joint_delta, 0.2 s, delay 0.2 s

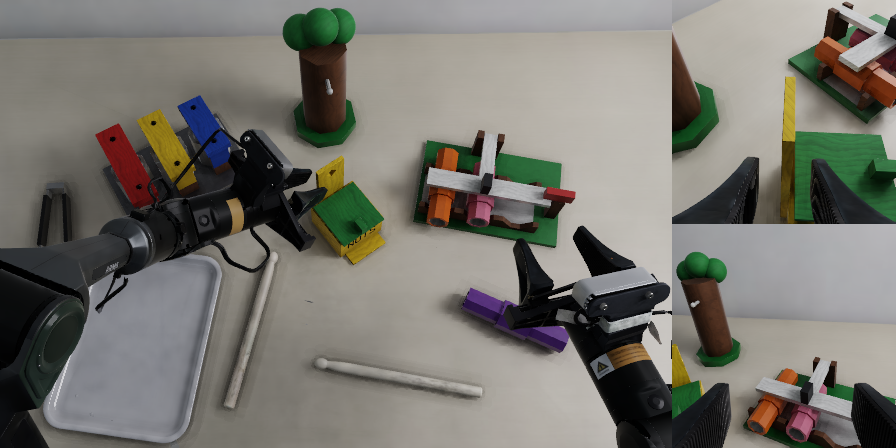R joints 17 44 -8 2 -17 2, 255 -238 227, 95 24 -20, 23 -97 -7, 65. L joints -21 111 -52 58 -34 -36, 396 38 105, 52 -69 -51, -80 -60 0, 27. Camera -2 1 856, 41 0 -91, 0 -100 0

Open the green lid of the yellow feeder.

R571724456491338497492 L571424551534489484501
